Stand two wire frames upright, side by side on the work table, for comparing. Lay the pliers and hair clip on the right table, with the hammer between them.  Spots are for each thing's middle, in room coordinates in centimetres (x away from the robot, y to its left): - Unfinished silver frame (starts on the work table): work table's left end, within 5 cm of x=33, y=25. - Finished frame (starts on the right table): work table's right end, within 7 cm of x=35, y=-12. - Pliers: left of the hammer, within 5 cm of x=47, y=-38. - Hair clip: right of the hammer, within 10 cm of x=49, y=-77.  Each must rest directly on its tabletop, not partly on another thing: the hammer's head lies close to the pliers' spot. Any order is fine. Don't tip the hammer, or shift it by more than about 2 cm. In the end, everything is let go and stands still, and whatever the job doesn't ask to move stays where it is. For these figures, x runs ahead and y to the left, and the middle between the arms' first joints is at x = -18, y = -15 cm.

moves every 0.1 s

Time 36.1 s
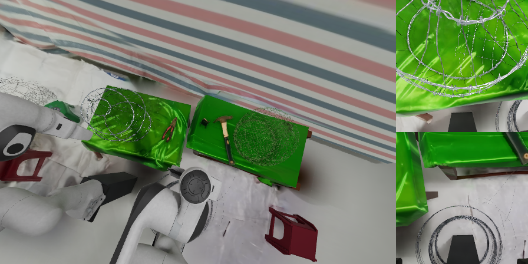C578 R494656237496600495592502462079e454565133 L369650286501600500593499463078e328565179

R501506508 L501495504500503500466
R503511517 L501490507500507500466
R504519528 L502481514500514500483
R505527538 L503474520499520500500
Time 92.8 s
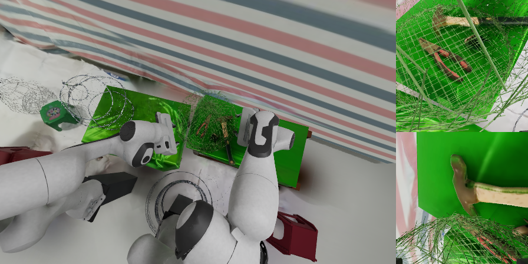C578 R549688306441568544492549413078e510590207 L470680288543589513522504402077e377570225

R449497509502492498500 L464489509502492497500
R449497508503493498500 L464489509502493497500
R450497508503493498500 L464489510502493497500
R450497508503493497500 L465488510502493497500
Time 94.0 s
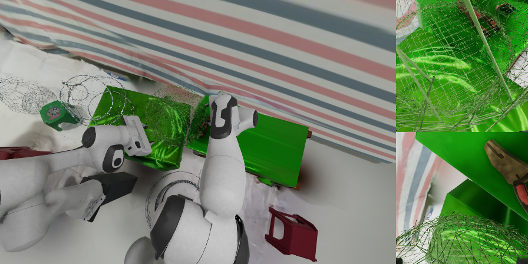C578 R507688322433568532511551415078e499587214 L433681288539590521542503410077e358562221

R451498509501494498500 L466488512504495497500
R451498509501494498500 L466488512504495497500
R451499510500495498500 L467488512504494497500
R455503509500495499500 L470491513503495497500
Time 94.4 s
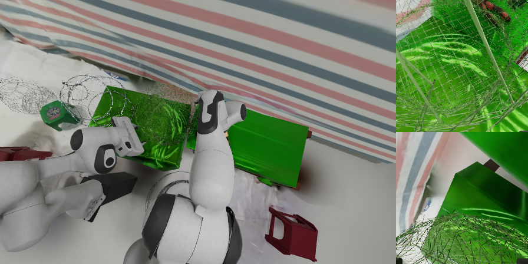C578 R494687326432568528516551416078e495587216 L422681288538589524548503412077e353561220

R459508508500495499500 L473494513503495497500
R470515506500496499500 L482500514503497498500
R479522504 L492505513504498498500
R489526503 L501509512504499498500
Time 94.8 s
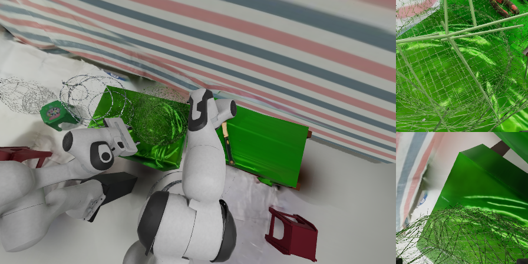C578 R484690327430568524520550416078e493589218 L414683288539589525551502414077e352560220

R497528503 L507515513504500499500
R502526504502501498500 L508520516503499501500
R506526505503502497500 L505526517502499502500
R506524506503501498500 L504528517502499502500
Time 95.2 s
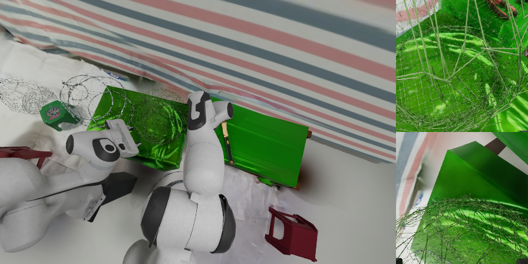C578 R483696326430568523520549415078e493591220 L415686287541587527551503414077e356561221

R506525506503501498500 L503528517
R505524506504501498500 L504525516
R504524505504500498500 L505524516
R502522504503500498500 L505520514
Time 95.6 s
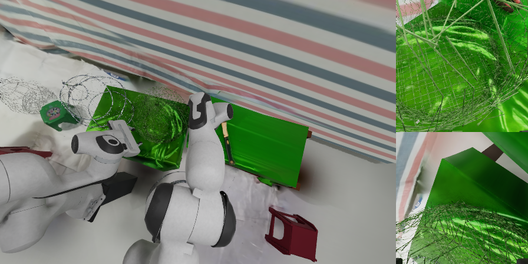C578 R484701327431568524520549415078e494594222 L414692288540588526551502414077e362563223

R501519503503500499500 L506518514
R500517502503500499500 L506514514503499502500
R500515502503500499500 L506510515503499502500
R500513503503500499500 L506506516504499501500
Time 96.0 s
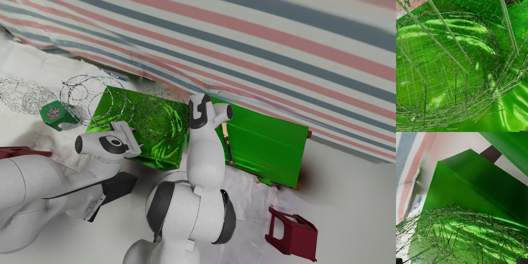C578 R484703327431568524520549415078e495595223 L414696287539588525551502414077e367565222

R500512502503500499500 L506504517503499500500
R504511503503500499500 L503503515503499500500
R508511504503500499500 L500503514503499500500
R510511505503500499500 L498503511503499500500
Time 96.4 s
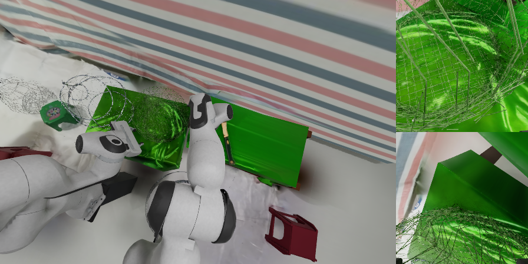C578 R485703328431568524519549415078e495596223 L414696288540588526551502414077e368565221

R511510504503500499500 L497503509503500501500e517505488
R513509504503500499500 L497503508503500501500
R515507505503500499500 L497503506503500502500
R517506505503499499500 L497504505
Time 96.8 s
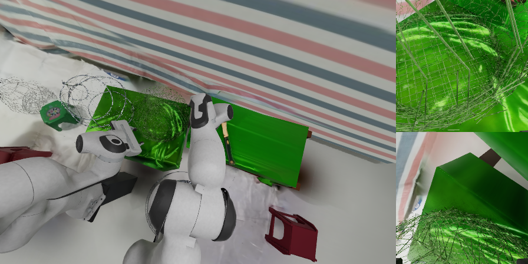C578 R486704328431568524519549415078e495597224 L415696289540588526550503414077e370566219

R518505505503499499500 L496503505
R516505504503499499500 L496502506e512504490
R513505503503500499500 L496502506e511504490
R511504502 L497501504
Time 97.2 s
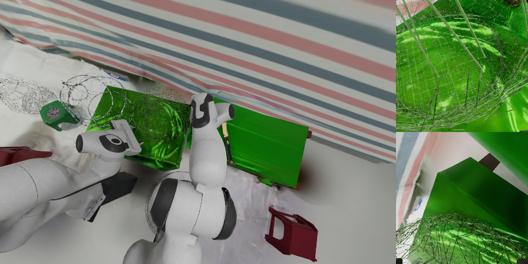C578 R487704329431568524520549415078e496598224 L414696290540587528551504414077e372566217

R510504502 L499502501
R510504502
R509504502
R507503502
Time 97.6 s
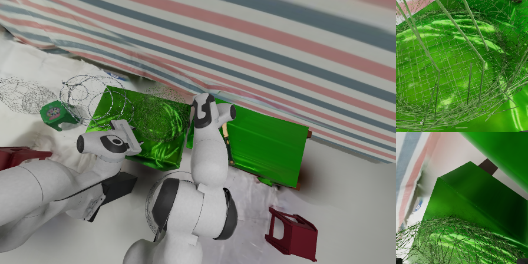C578 R489705329431568525520550416078e496598224 L413697290538588529550506414077e374567216

R503502502
hold
R498499501
R498499501
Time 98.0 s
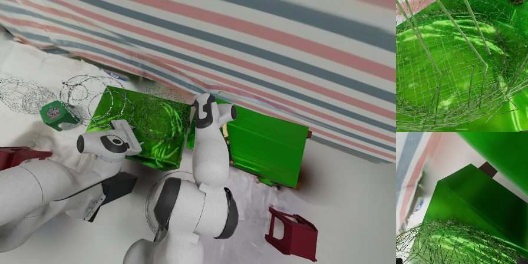C578 R490705329431568525520551417078e497599224 L414697290539588529551505414077e374567216

hold
hold
hold
hold
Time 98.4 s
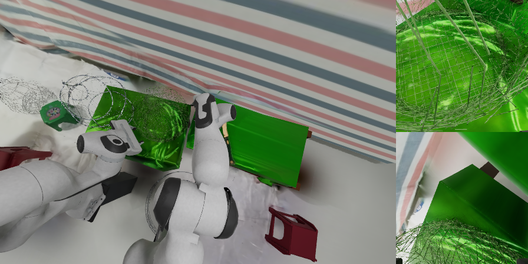C578 R490705330432568526520552417078e497599224 L414697290539588529551505414077e374567216

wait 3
R507496495499499498500 L495492495
R515492492499497496500 L491484491
R522489487499496494500 L487471486498500502500
R526484484499495492500 L483469483495501503500
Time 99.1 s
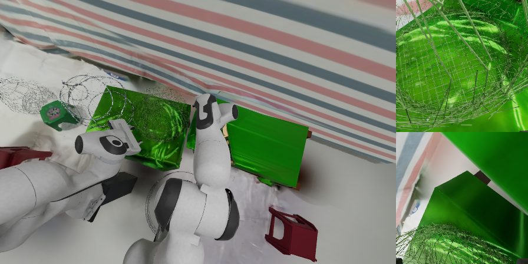C578 R494705328434571524525550417078e498598223 L412693291535589530552509415077e370565217

R519484486499495494500 L486470482494501501500
R509486488499496497500 L491476481495501498500
R506488486499496497500 L494480481496502496500
R503491487499496498500 L493479483497502498500
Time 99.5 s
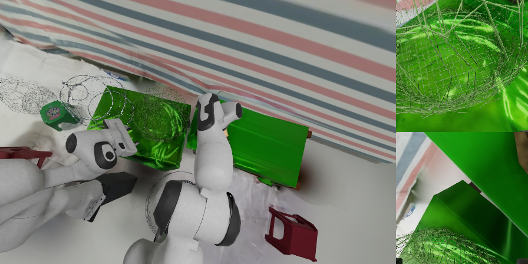C578 R499703327437575523529549418078e498596222 L411687287534590526552506415077e354561222

R507492480498494495500 L490468487495502503500
R511492475498492493500 L487457490493501508500e449492435
R513491470498491490500 L484446490491501513500e451495419
R513491466498490488500 L478436490490500518500e452498408
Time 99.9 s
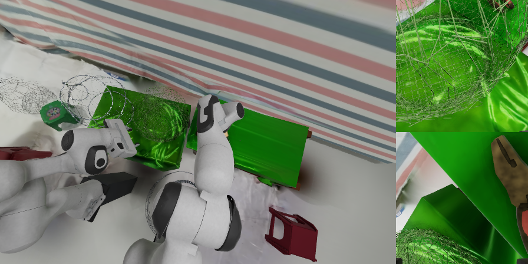C578 R503703322442579518538546420078e497594221 L415682285537591519549498413077e345560218

R511492464498489487500 L470427490490500523500e454501402
R506493472499491490500 L464436493495499523500e463503410
R503494476500493491500 L459440497498497524500e472505418
R506496472500491488500 L462448501500497521500e482507433
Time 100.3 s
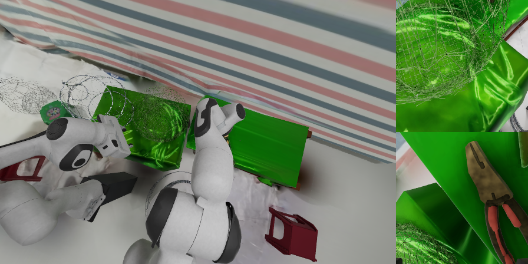C578 R506703316448585512549541423078e495590218 L410668282523597508548496413077e336559203

R510498465499489483500 L474457501500498515500
R513498459499487481500 L487474500501500508500
R513496456499486480500 L494487501502500505500
R513495454499486480500 L497495503502500503500
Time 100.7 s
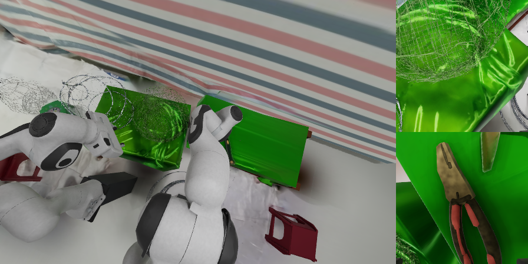C578 R511705307464593506565530430078e492585215 L406660281515599507550499413077e333561194

R514495453499486480500 L497497503502500503500
R513495454500486481500 L497497504502500502500
R512494458500488483500 L497497504502500502500
R509494464500490486500 L497496504
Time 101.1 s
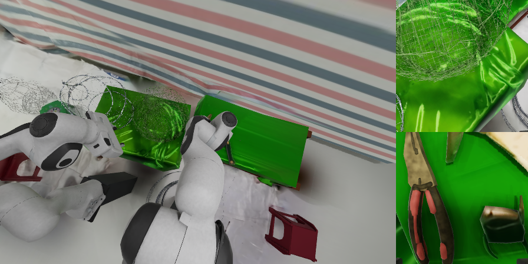C578 R515706296481598502578516440078e488580211 L406660282513599507550500413077e333561194

R507493469500492488500 L498496503
R506493474500493490500 L499497501
R505494478500494492500 L500498500
R504494480500495493500
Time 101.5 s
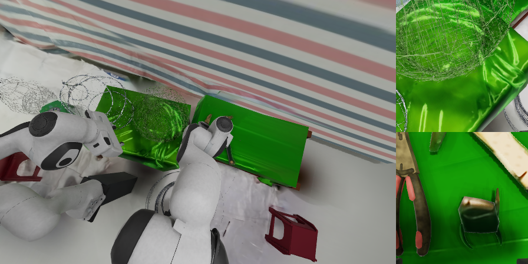C578 R517706291490600500583509445078e486577209 L406659283513599508550501413077e334561193

R504494482500496494500
R503494485500497495500
R503493486500498495500
R503493486500498495500
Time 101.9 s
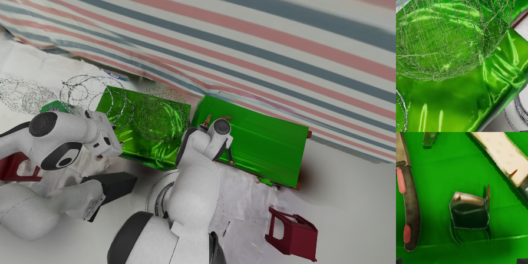C578 R519706288495600500586504449078e485576208 L406659283513599508550501413077e334561193

R503493486500498495500
R502493487500499496500
R501493490
R500493492
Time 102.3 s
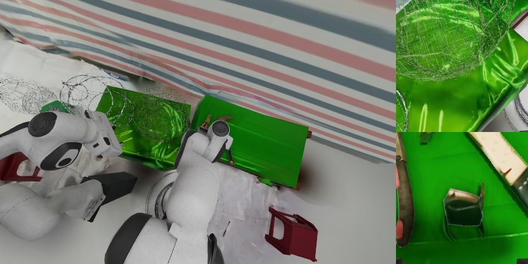C578 R519706286498600500588502452078e484576208 L406659282513599508550501413077e334561193

R500493493
R500493493
R500493493
R500493494
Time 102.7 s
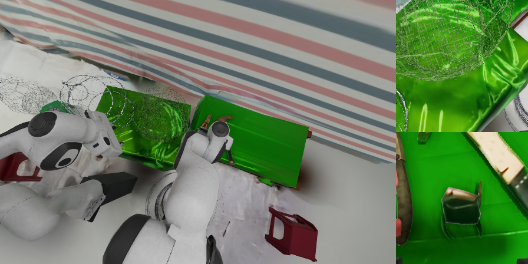C578 R520705285499600500587501452078e483575207 L406659282513599508550501413077e334561193

R499495496
R499497498
hold
hold
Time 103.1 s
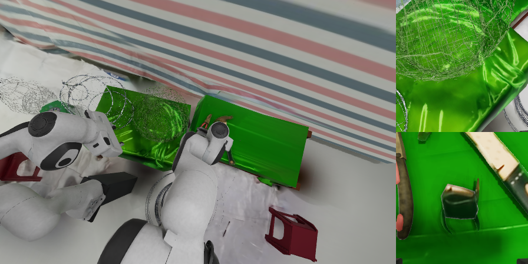C578 R519704284500600500587500451078e482574206 L406659282513599508550501413077e334561193

R501502501
R501502501
R501502501
R501502501
R501502501
R501502501
R501502501
R501502501
R505508508499499500493
R509514515499498500493
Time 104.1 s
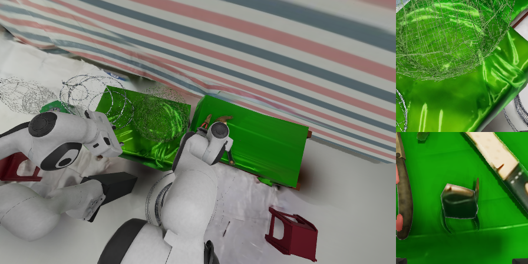C578 R519704284500600500587500451072e482574206 L406659282513599508550501413077e334561193

R513522524499496500492
R517529531500495500500
R515525526500495501500
R512529521500495501505
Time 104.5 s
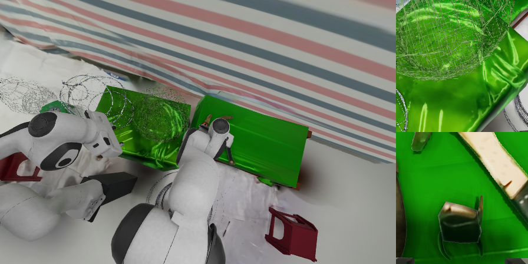C578 R522709289500600500587499452062e484579211 L406659282513599508550501413077e334561193

R509529514500495501500
R506523511500496501500
R504521508501496502500
R503518507501497502500
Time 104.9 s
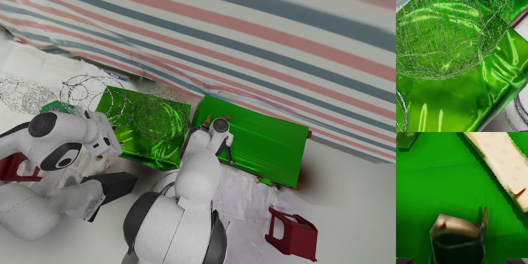C578 R523717291501600499588499453062e486584217 L406659282513599508550501413077e334561193

R503516507501497502500
R503513506501497502500
R503512506501497502500
R502511506501497502500
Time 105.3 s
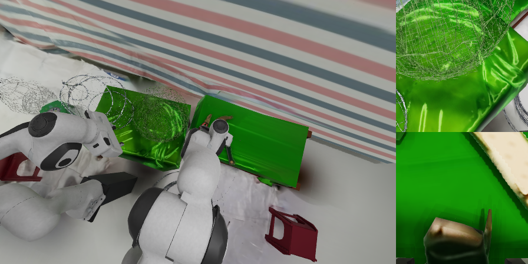C578 R524721291501600499588499453062e487586219 L406659282513599508550501413077e334561193

R502510506501497502500
R502509506501497502500
R502509506501497502500
R502507506501497502500
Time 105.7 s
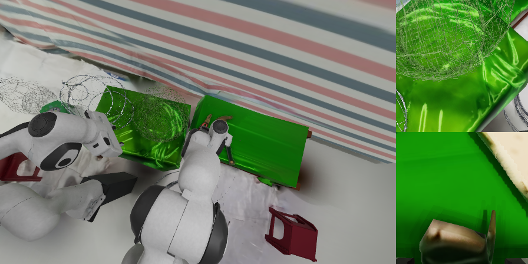C578 R524723291501600498588499453062e488588220 L406659282513599508550501413077e334561193

R502507506501497502500
R502505506501497502500
R502504506501497502500
R502503506501497502500
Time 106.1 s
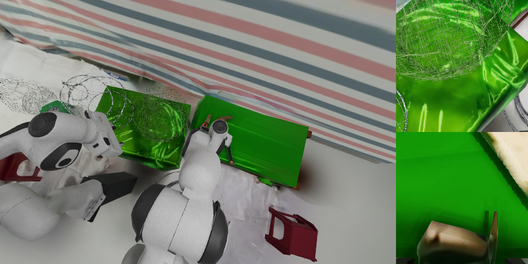C578 R524724291501600498588499453062e488588220 L406659282513599508550501413077e334561193

R502502506501497502500
R502502505501498502500
R502502503
R500501502
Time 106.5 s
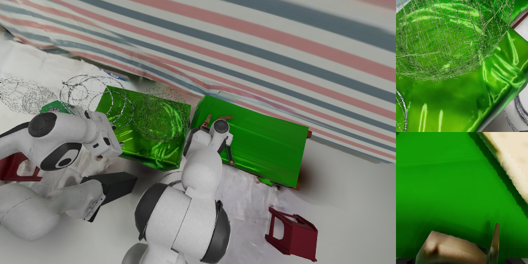C578 R525724293500600499589500455062e489589220 L406659282513599508550501413077e334561193

hold
R498499500
R498499500
R499499499
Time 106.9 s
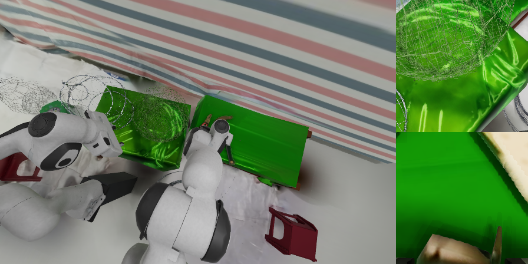C578 R524725293499600500589501455062e490590221 L406659282513599508550501413077e334561193

R499499499
R499499499
R499499499
R499499499
R499499499
R499499499500500500494
R499498499500500499494
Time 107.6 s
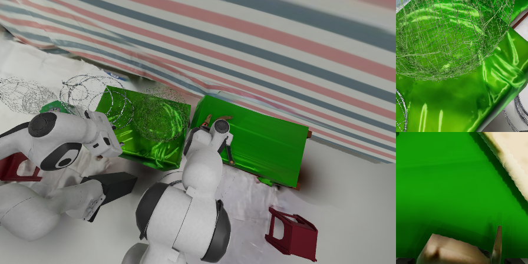C578 R524725293499600500589501455055e490590221 L406659282513599508550501413077e334561193

R499499499500500499489
R499499499500500499489
R500499499500500499489
R501499498500500500489
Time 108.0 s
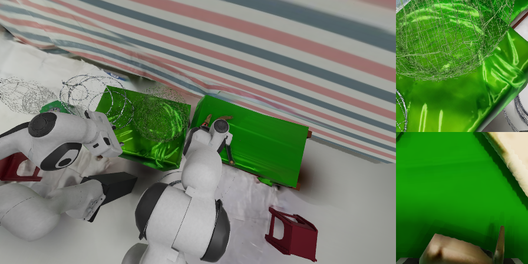C578 R524725293499600500589501455049e489590221 L406659282513599508550501413077e334561193

R501499498500500500494
R501499498500500500494
R501491498500500500494
R500484499500500500504
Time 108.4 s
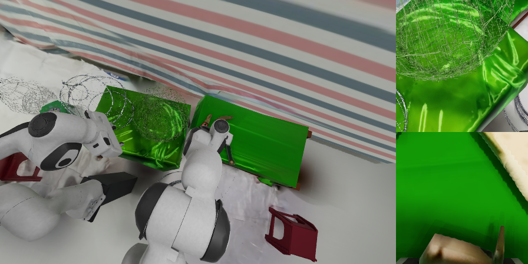C578 R524725293499600500589501455049e489590221 L406659282513599508550501413077e334561193

R503471498
R505461498
R508461496
R509467495
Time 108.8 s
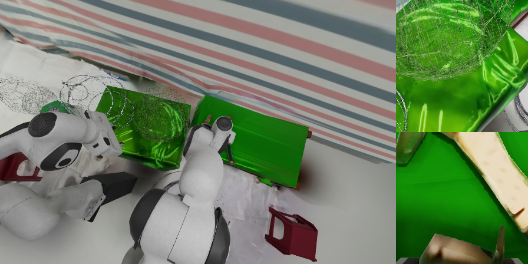C578 R526716294499600500589501454049e488585217 L406659282513599508550501413077e334561193

R506479494
R503490494
R501498494
R500500495
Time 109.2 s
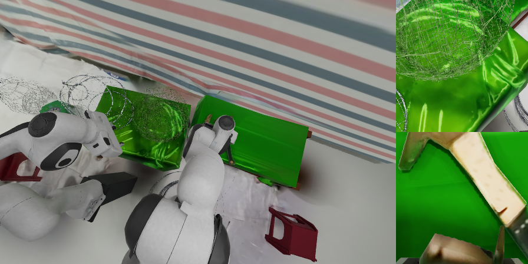C578 R527712293499600500589500454049e488583215 L406659282513599508550501413077e334561193

R501500496
R501499497
R501498498
R500498499
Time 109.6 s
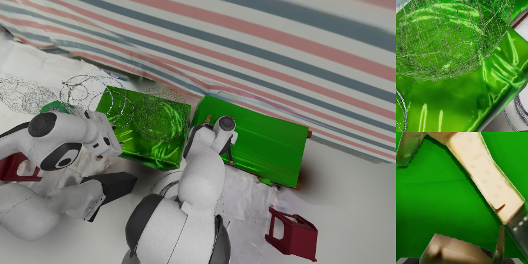C578 R528712292499600499589500455049e488583215 L406659282513599508550501413077e334561193

R499498500
R499498500
hold
hold
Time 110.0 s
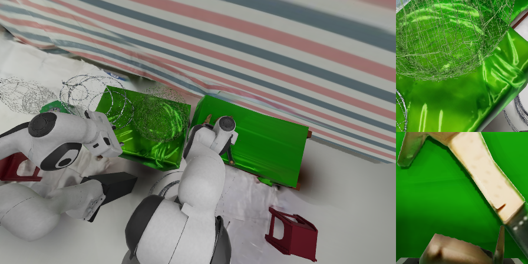C578 R527712292499600500589501455049e488583214 L406659282513599508550501413077e334561193

hold
hold
hold
R511501499
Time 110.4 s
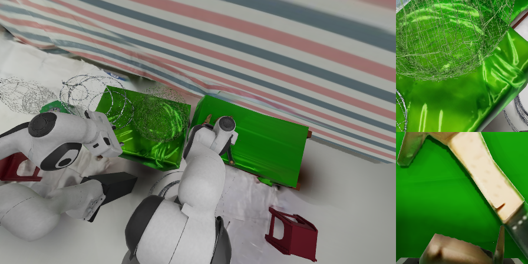C578 R528712292499600500589501455049e488582214 L406659282513599508550501413077e334561193

R521501498
R535501497
R545501498
R550501499
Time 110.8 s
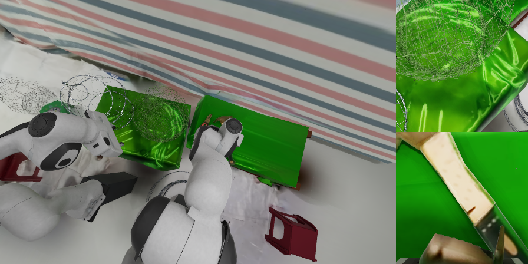C578 R536711289499600500589501455049e491583213 L406659282513599508550501413077e334561193

R552504501
R552507503
R551510505
R551512505
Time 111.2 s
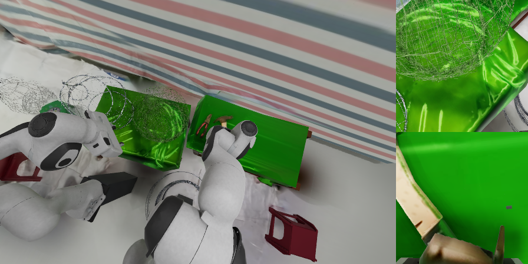C578 R551709287499600500589501455049e497584212 L406659282513599508550501413077e334561193

R552512506
R553512505
R553512505
R553511505
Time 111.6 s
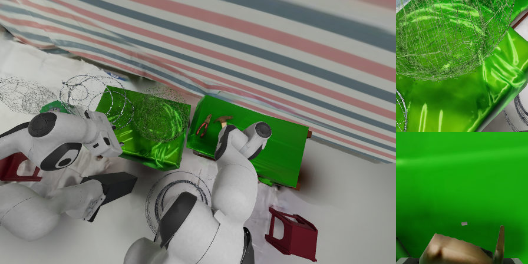C578 R563709285499600500589501455049e502588212 L406659282513599508550501413077e334561193

R553511505
R553511506
R553511506
R552512506
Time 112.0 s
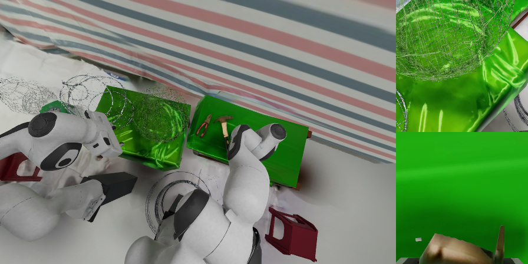C578 R580709283499600500589500455049e509594212 L406659282513599508550501413077e334561193

R552512506
R552515506
R550517507
R538517508
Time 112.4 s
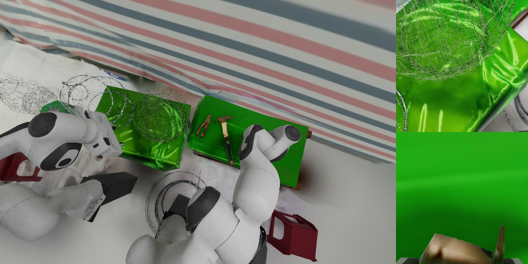C578 R594710282499600499589500455049e515600212 L406659282513599508550501413077e334561193

R528524510
R519528511
R514530511
R512529511
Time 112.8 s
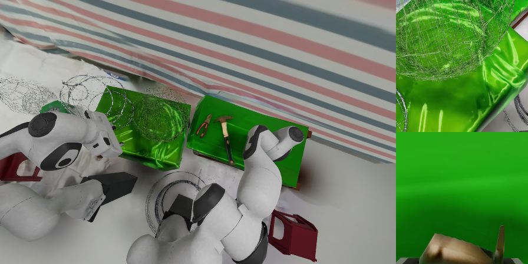C578 R599714282499600499589500455049e519606213 L406659282513599508550501413077e334561193

R510523510
R508520509
R506518509
R504518509
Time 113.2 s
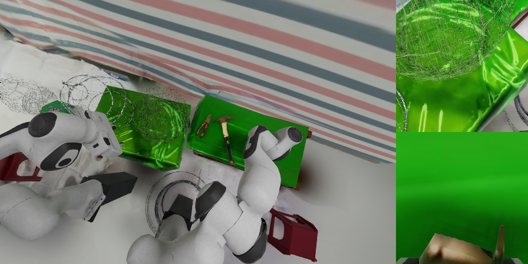C578 R601718282499600499589500455049e520610214 L406659282513599508550501413077e334561193

R503518509
R503519509
R503519509
R503516509502500500518
